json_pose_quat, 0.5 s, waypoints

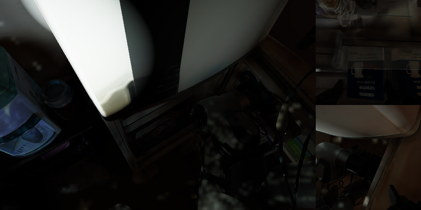R 276 -456 499, -14 64 -75, 42 -65 -63, 89. L 241 -432 307, 13 -91 -39, 99 15 -1, 78. Camera 16 62 906, 46 -16 -87, -33 -95 0
{"right": {"position": [0.276, -0.456, 0.499], "rotation": [0.351, -0.908, -0.227, -0.012], "gripper": 0.089}, "left": {"position": [0.241, -0.432, 0.307], "rotation": [0.417, 0.540, 0.634, -0.365], "gripper": 0.078}}

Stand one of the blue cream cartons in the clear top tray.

{"right": {"rotation": [0.351, -0.909, -0.227, -0.011]}, "left": {"position": [0.241, -0.430, 0.299], "rotation": [0.471, 0.518, 0.578, -0.420]}}
